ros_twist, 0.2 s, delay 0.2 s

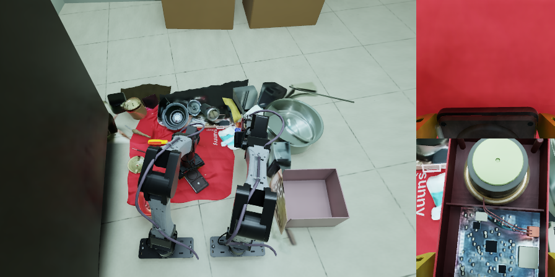R 382 -200 163, 63 -3 -77, -4 -100 0, 70. L 313 52 14, -2 1 -100, 54 -84 -2, 69. Camera -152 -36 997, 54 0 -84, -2 -100 -2

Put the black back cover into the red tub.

right_twist: {linear: {x: 0.068, y: -0.116, z: 0.001}, angular: {x: -0.03, y: 0.02, z: -0.22}}
right_gripper: {position: 0.060}
left_twist: {linear: {x: 0.008, y: -0.002, z: 0.053}, angular: {x: -0.01, y: -0.03, z: 0.00}}
left_gripper: {position: 0.061}
